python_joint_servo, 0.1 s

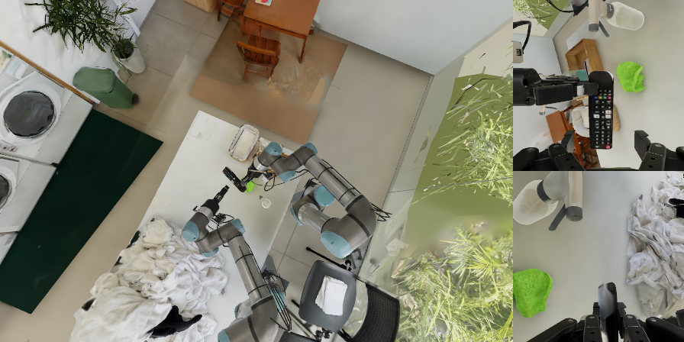R joints 65 -107 131 -108 -45 -8, 422 -152 218, 24 66 -71, 24 67 71, 22. L joints 55 -81 105 -144 -128 -30, 488 -72 289, -3 -72 -69, 24 67 -70, 74. Camera 300 -69 1551, 7 -14 -99, -89 -46 0
right.servo_j([1.127, -1.864, 2.287, -1.890, -0.792, -0.139])
right.gripper.move(0.022)
left.servo_j([0.960, -1.405, 1.841, -2.515, -2.227, -0.528])
left.gripper.move(0.074)

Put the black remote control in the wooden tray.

right.gripper.move(0.000)
left.servo_j([0.985, -1.436, 1.828, -2.457, -2.238, -0.501])
